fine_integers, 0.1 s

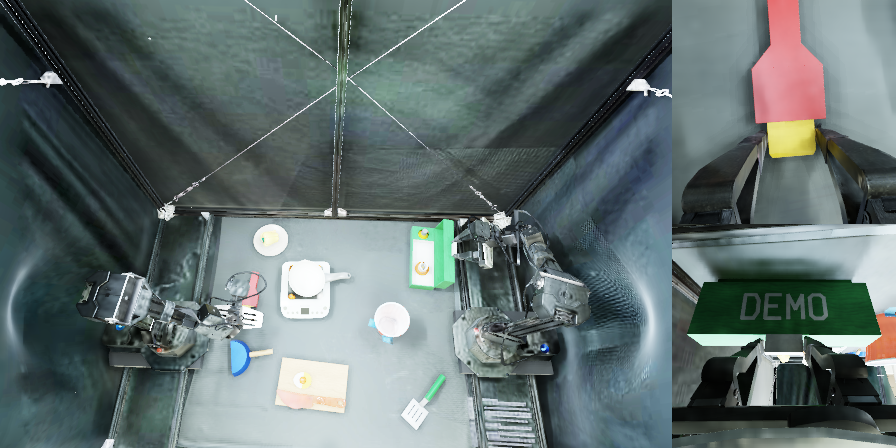R 268 -381 120, 8 74 -67, -100 9 -1, 40. L 86 270 10, 47 -7 -88, -13 -99 1, 35. Camera -206 16 1263, 43 -2 -90, 2 -100 3
26752,-38149,11972,-16341,17905,7152,3997,8591,26997,1032,29976,-1923,7519,3539

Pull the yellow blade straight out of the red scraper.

27133,-38080,11763,-15984,17912,7376,0,8590,26994,1032,29964,-1930,7521,0
